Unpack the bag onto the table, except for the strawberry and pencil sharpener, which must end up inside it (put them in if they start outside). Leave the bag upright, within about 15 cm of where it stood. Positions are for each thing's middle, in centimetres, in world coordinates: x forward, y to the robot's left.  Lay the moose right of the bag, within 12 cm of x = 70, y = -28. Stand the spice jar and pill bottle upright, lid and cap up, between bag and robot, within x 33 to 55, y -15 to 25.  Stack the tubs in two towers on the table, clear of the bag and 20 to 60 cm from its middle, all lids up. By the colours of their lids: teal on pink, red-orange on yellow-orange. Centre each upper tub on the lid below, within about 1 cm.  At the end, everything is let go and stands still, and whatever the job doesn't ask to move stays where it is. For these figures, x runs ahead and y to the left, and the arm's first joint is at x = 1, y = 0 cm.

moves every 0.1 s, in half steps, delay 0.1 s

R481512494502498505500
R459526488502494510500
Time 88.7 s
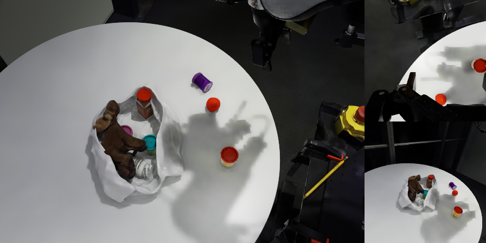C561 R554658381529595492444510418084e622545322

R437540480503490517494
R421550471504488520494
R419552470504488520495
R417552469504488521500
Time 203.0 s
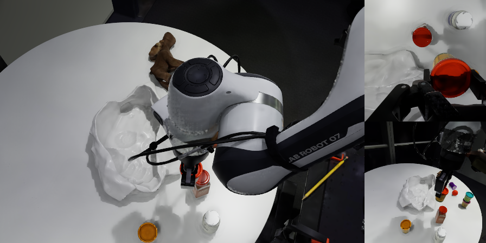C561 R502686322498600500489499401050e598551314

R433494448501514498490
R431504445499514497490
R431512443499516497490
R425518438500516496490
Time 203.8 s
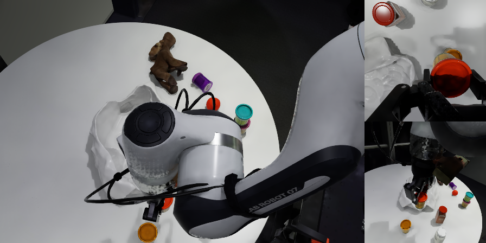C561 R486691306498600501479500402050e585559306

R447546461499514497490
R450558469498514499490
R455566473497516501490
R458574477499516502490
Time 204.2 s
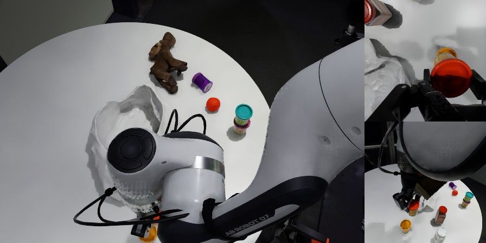C561 R482699301500600501474501404050e578565302

R463560481499514502490
R465554484499512502490e458542501
R468546488497510503490e464536506
R472540490497508503490
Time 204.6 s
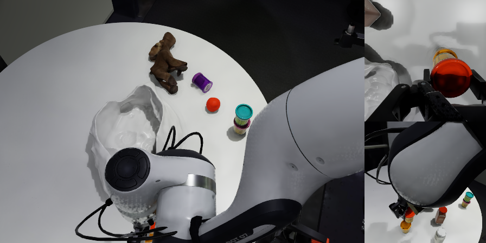C561 R480710299500600502469502405050e572571300

R476532496497508503490
R477526496497506503490
R478520495497506503490
R479516493497506503490
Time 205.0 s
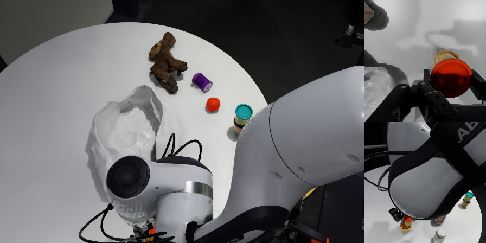C561 R479716299500600502468502405050e568575299

R479514493497506503490
R479512493497506503490
R479512493495506502490
R479510493495506502490
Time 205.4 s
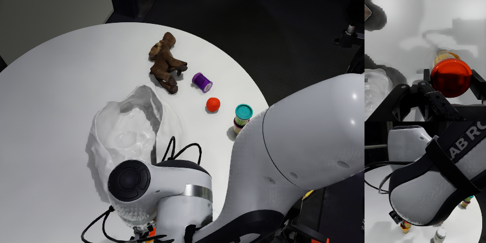C561 R479719299500600502468502405050e567576299

R479504493495504502490
R481498494497504503490
R481498494
R483498494
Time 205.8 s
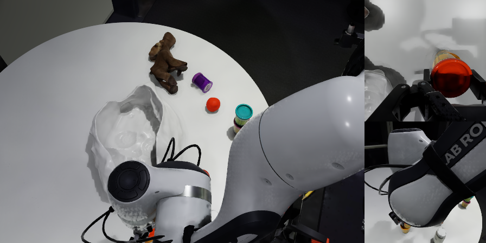C561 R479720299500600502467502405050e566577299

R483498494
R485498495
R488498497
R495498498
hold
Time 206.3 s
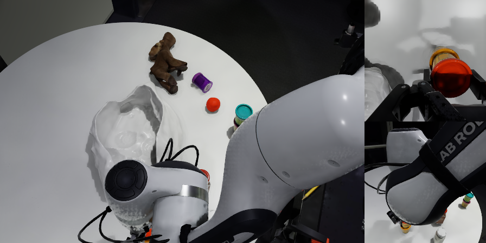C561 R476720298499600501466500406050e566578300

hold
hold
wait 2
R502498501500500500520
R502498501500500500520
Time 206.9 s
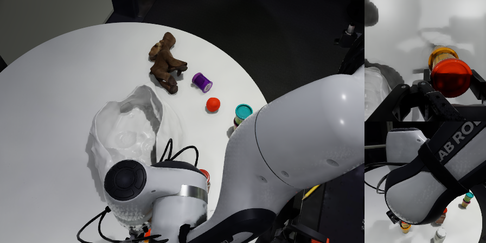C561 R476720298499600501466500406050e565578300

R502498501500500500520
R502498501500500500513
hold
hold
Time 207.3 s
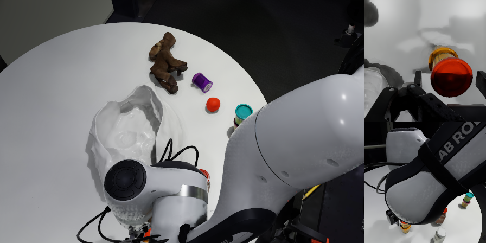C561 R476720298499600501466500406070e565578300

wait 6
R502474501
R502448501
R511434525501502498500
R524426548502504496500
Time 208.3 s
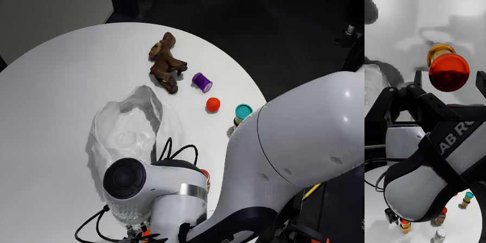C561 R475717298497600500465499406070e566577300

R539444575502508496500
R549464590500508496500
R555482597501508494500
R547494576500504496500
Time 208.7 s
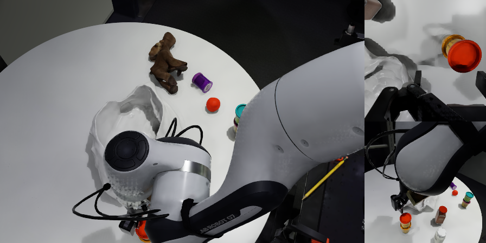C561 R476709308497600501460499408070e570571304

R544498573500504496500
R542498572499504497500
R542498582499504497500
R533498568
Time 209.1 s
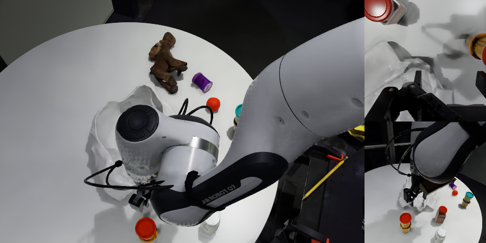C561 R482709320499600501456500410070e572569308

R533498572499504502500
R533500574499504502500
R536502582499506502500
R531500567
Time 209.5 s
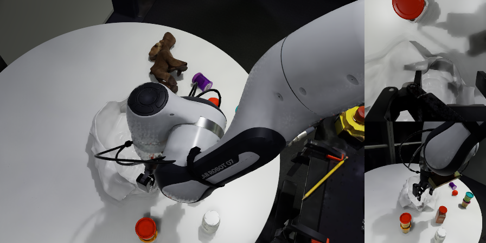C561 R485709331499600501452500412070e573568312

R532500571499504502500
R533500574499504502500
R535502584499506502500
R529502568
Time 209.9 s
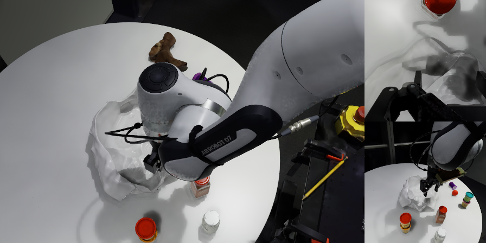C561 R489710343499600501448500415070e573567316

R530502570500504500505
R529504572500504500505
R531504582500504500500
R527504567
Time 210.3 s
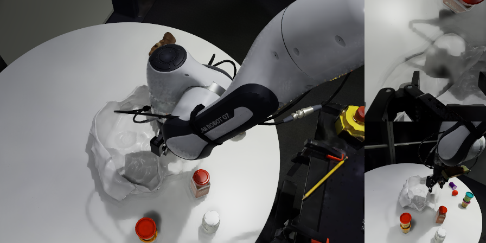C561 R493710354499600501444500417075e573567320

R529508572499504502500
R530510575499504502500
R530514584500506500500
R525512571
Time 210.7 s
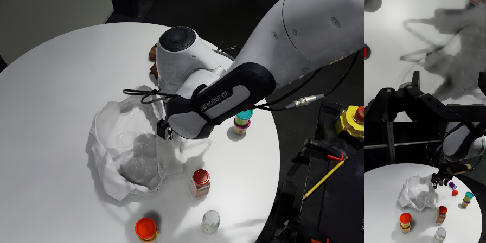C561 R497711365499600500440500420075e574567324

R524516574500504500500e496512538
R523518576500504500500e494516539
R522522587500504500500
R514520572
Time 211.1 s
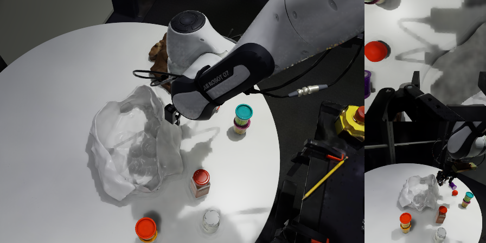C561 R502711376499600500436500423075e575568328

R510522575500502500500
R509524578500504500500
R512526586500504500500
R508524574
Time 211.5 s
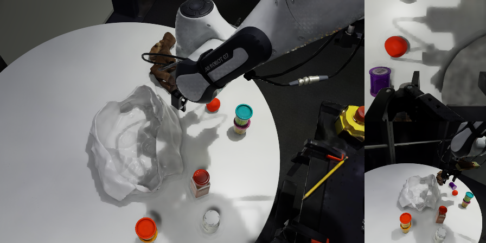C561 R506712387499600501433500426075e575569333

R511526577500504500500
R512526580498504499500
R513528589498506499500
R510526575
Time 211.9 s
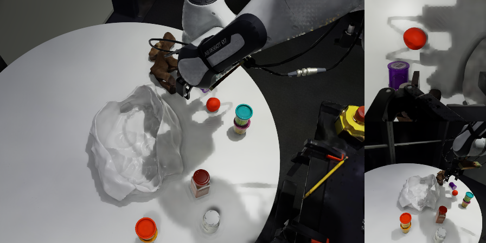C561 R509714399498600501430500429075e574572338

R512528576499502497500
R511528568497502497500
R511528564497502497500
R508528561
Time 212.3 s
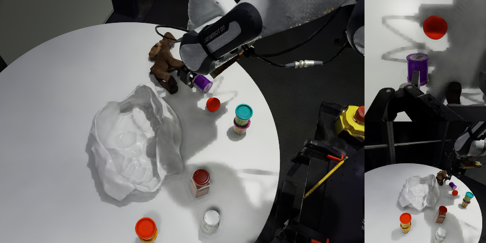C561 R512716409498600502427500432075e573575343

R507524552496500498500
R504526544
R502524534496500498500
R499524526
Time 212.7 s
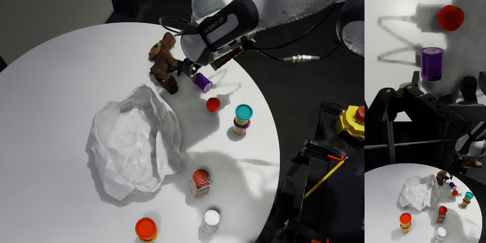C561 R514718417498600502425500434075e572578346

R499524522
R500524520
R500522520496498498500
R499522522
